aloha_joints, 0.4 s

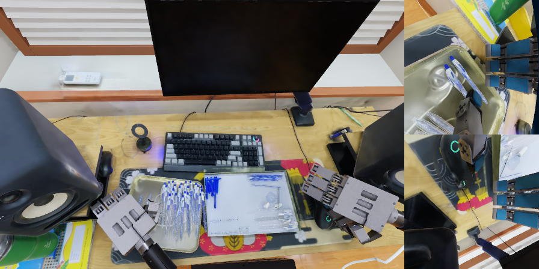R joints 114 -83 42 100 37 -26 136, 422 -169 85, 41 -22 -88, -83 -50 -26, 42, tips -99 -61 139, -103 -117 138, -76 -133 134, -50 -148 131. L joints -112 -76 -9 79 -122 115 -100, 413 444 23, 0 19 -98, 26 95 18, 20, tips -99 70 133, -91 102 127, -64 116 124, -36 128 116. Camera 303 252 722, 49 -6 -87, -4 -100 5
[-1.956, -1.333, -0.158, 1.385, -2.134, 2.012, -1.746, 0.14, -0.099, 0.070, 0.133, -0.091, 0.102, 0.127, -0.064, 0.116, 0.124, -0.036, 0.128, 0.116, 1.995, -1.444, 0.732, 1.746, 0.641, -0.449, 2.371, 0.29, -0.099, -0.061, 0.139, -0.103, -0.117, 0.138, -0.076, -0.133, 0.134, -0.050, -0.148, 0.131]

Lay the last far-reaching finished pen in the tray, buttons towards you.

[-1.988, -1.324, -0.097, 1.482, -2.108, 2.026, -1.639, 0.18, -0.099, 0.069, 0.133, -0.092, 0.105, 0.129, -0.066, 0.119, 0.127, -0.038, 0.130, 0.118, 1.995, -1.444, 0.732, 1.746, 0.641, -0.449, 2.371, 0.30, -0.099, -0.061, 0.139, -0.103, -0.116, 0.138, -0.076, -0.132, 0.134, -0.050, -0.148, 0.131]
